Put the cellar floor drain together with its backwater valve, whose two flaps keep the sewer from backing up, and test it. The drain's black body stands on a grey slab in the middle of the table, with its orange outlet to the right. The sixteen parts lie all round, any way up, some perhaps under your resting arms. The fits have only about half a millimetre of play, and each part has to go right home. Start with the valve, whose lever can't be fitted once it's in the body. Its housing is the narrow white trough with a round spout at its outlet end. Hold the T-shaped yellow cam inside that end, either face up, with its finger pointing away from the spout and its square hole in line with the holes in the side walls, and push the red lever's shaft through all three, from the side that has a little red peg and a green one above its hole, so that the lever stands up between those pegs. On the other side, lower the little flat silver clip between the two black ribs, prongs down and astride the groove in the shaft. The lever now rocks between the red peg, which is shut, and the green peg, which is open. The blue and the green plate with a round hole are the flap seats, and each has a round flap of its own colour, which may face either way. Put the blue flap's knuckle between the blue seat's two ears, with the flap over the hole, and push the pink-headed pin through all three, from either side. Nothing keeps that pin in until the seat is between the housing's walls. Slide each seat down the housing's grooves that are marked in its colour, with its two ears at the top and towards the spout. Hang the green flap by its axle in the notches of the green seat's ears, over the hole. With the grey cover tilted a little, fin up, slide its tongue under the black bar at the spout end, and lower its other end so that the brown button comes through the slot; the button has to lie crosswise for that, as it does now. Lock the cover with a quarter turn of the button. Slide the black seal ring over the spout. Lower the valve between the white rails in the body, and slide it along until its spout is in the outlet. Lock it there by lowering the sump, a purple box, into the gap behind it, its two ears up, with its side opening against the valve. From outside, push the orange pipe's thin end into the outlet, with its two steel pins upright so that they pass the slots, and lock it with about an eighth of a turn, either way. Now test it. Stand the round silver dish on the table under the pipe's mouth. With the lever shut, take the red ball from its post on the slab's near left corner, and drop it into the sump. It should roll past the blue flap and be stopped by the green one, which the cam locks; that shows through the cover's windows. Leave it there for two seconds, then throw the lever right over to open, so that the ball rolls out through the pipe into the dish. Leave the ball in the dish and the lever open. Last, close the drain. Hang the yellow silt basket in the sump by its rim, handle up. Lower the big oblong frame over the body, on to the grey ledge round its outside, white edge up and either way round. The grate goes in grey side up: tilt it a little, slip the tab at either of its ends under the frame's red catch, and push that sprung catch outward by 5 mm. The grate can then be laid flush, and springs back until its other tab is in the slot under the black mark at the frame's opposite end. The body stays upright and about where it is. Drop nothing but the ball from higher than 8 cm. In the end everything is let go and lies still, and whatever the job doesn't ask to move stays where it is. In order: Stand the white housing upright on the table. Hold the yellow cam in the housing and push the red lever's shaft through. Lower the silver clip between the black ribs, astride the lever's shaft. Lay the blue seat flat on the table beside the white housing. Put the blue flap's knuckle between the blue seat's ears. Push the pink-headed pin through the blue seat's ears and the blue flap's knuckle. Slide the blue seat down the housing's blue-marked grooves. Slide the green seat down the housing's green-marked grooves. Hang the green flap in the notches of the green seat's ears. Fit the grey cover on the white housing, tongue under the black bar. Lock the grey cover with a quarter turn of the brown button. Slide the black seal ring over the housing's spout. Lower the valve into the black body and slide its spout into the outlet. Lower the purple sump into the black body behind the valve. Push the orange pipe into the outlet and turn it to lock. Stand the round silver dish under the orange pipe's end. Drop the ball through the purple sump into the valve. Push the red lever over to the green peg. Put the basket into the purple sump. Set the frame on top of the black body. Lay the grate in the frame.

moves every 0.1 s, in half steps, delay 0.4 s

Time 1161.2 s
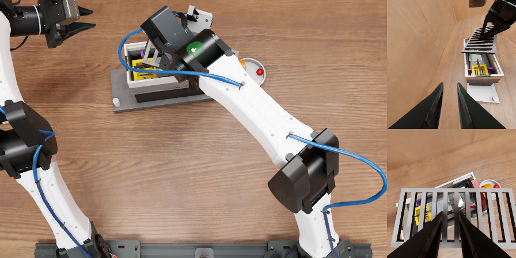C572 R498677352499584554597514480028 L448664366581547536522533408025

R453470498507476507490
R457466498507480507490
R457466500508476509490
R455468500508470509490
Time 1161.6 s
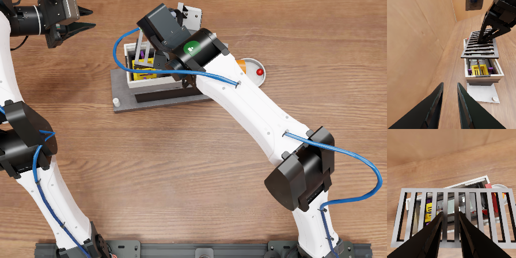C572 R494676354493583555598515490028 L448664366581547536522533408025

R457472498508464509490
R467476496507470507490
R478480490503480504490
R488476488503488504490
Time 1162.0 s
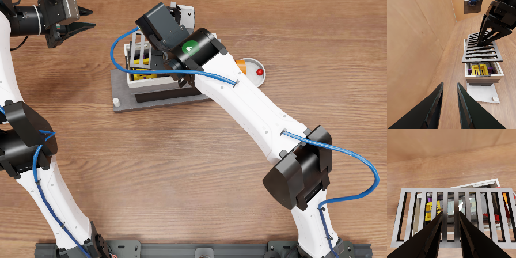C572 R490677354486583554599516501028 L448664366581547536522533408025

R490472492503494504490
R491472494503496506490
R491470494505496505490
R491470496505496505490
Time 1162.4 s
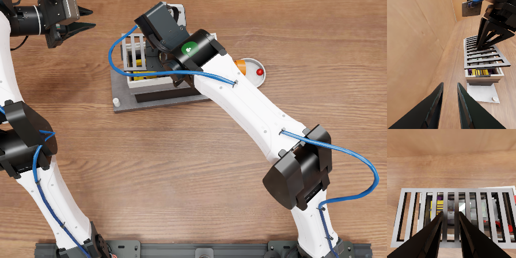C572 R486677355478582553598518513028 L448664366581547536522533408025

R493472497505498505490
R496472499505498505490
R498472500505500505490
R498472500505500505490
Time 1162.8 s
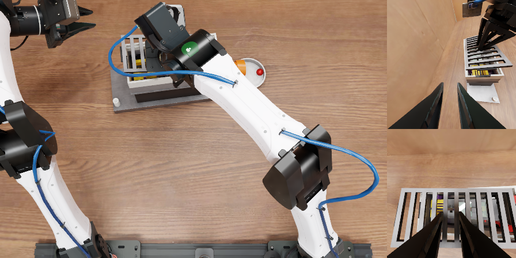C572 R485677354477582552597518514028 L448664366581547536522533408025

R498474500505500503490
R498482500
R498490500
hold
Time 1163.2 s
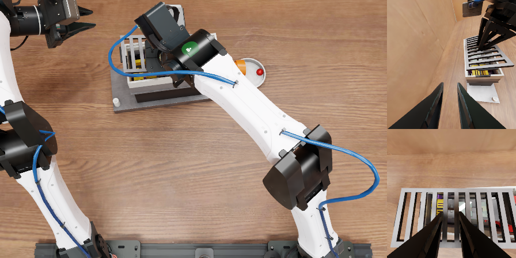C572 R485676354477582552597518515028 L448664366581547536522533408025

hold
hold
R500504500
R500504500
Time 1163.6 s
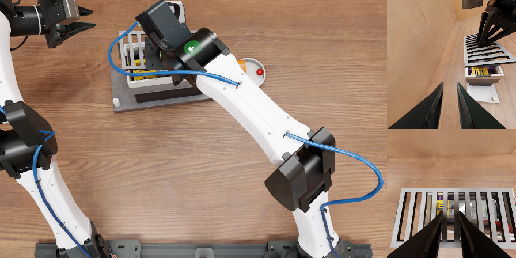C572 R485673354475580554597519515028 L448664366581547536522533408025

R502506500
R502508500
R502508498
R502508498
R502508500
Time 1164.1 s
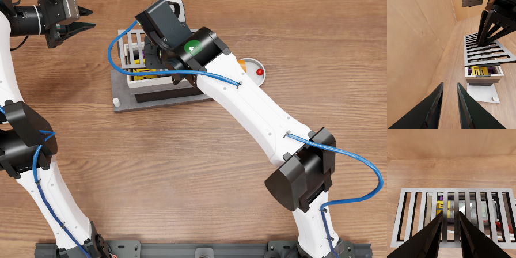C572 R485672354475580554597520516028 L448664366581547536522533408025

R502508500
R502508498
R502514498496500499490
R502522498494500499490
R502526498494500499490
R502532498491500498490
R502538498489500498490
R502542498487500498490
R502542500487500498490
R500540500489500498490
R498538502492500499490
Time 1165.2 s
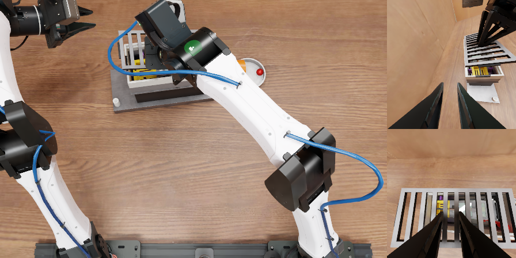C572 R485673354475581554597519515028 L448664366581547536522533408025

R498538502492500499490
R500538502491500498490
R500538502491500498490
R498536502491500498490
